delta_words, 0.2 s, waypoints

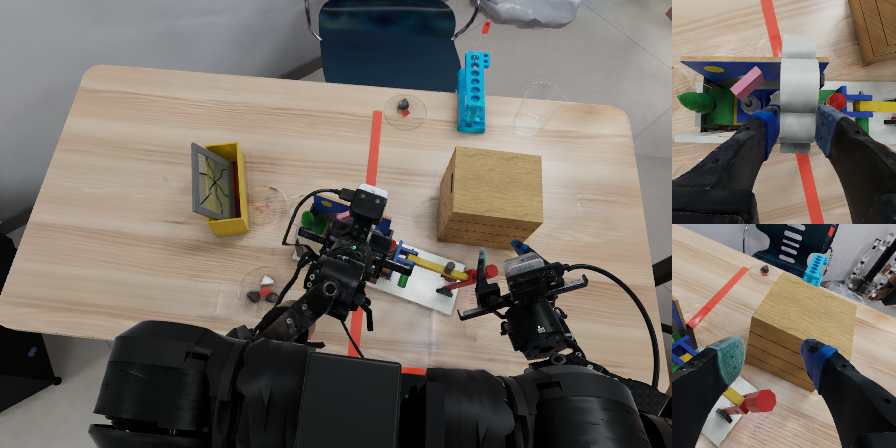R 228 639 228, -15 31 94, 95 -23 23, 39. L 42 689 271, 22 75 62, 93 2 -36, 22. Camera 863, 0 92 39, 100 0 0

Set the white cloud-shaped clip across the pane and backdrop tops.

R right 2 down 23 near 20 tipnear 8 cw 4 tipleft 5 close 1 L right 1 down 1 near 1 tipnear 1 close 22
